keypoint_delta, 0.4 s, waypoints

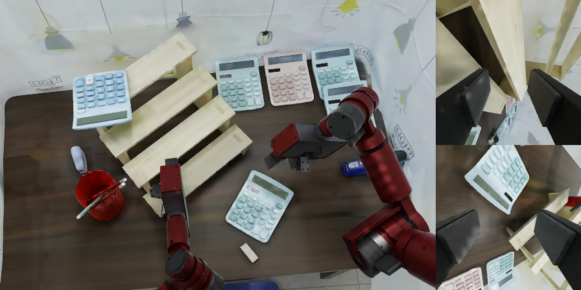R 155 1089 371, -48 86 -16, -85 -51 -16, 62. L -106 1082 343, -12 53 84, -8 -85 52, 43. Camera 1222, 0 93 36, 100 0 0

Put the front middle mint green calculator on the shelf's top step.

R521556505431471474492441429 L500500500500504497499497502
